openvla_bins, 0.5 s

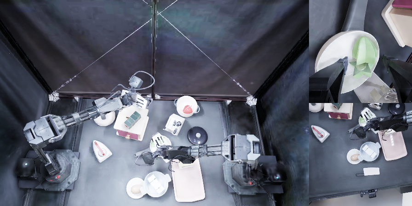R 18 213 1237, -28 -3 96, -45 -88 -16, 59. L -47 -29 1198, 53 -17 83, -82 -37 44, 66. Camera 1242, 2 -45 -89

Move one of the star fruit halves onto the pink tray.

125 128 136 128 128 128 223 128 128 128 128 128 128 255
